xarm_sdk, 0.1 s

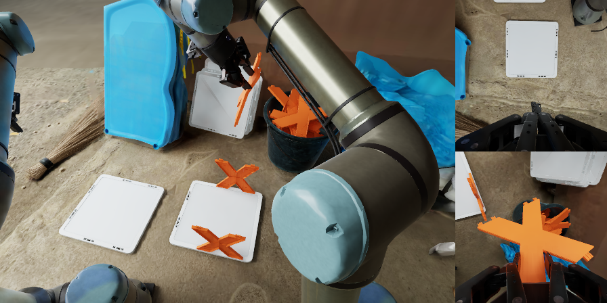R 487 -21 479, 24 -57 -79, 88 -23 43, 41. L 349 624 389, 0 0 -100, -98 19 0, 0. Camera -126 4 853, 67 4 -74, 6 -100 0
right.set_servo_cartesian([487.1, -20.7, 479.5, 151.6, 26.4, 62.1])
right.set_gripper_position(398)
left.set_servo_cartesian([348.9, 623.5, 388.9, 180.0, -0.2, -101.1])
left.set_gripper_position(2)

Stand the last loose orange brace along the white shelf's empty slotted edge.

right.set_servo_cartesian([466.0, 60.4, 392.7, 151.5, 30.6, 59.5])
right.set_gripper_position(256)
left.set_servo_cartesian([348.8, 623.7, 389.0, 180.0, -0.2, -101.2])
left.set_gripper_position(0)
